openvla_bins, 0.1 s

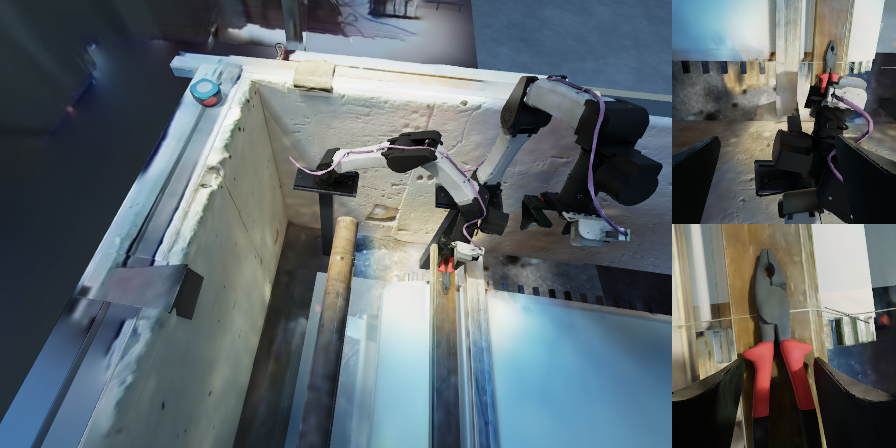R 360 133 1028, -26 95 20, -96 -27 5, 52. L 463 13 706, -6 82 56, -99 -11 6, 87. Camera 1549, 1 -48 -88

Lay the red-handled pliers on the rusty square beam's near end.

128 128 129 128 127 129 31 128 128 128 128 128 128 255
